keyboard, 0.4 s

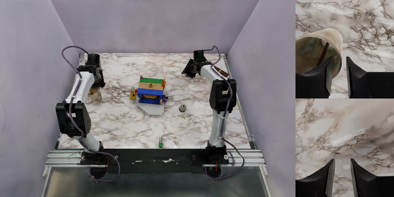R 267 897 714, -13 78 61, 84 41 -35, 30. L -284 810 545, -16 88 45, 97 6 23, 22. Camera 951, 1 87 50, 100 -1 0

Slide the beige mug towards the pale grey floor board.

R> d39 r4 w12 i4 e4 l5 L> x1
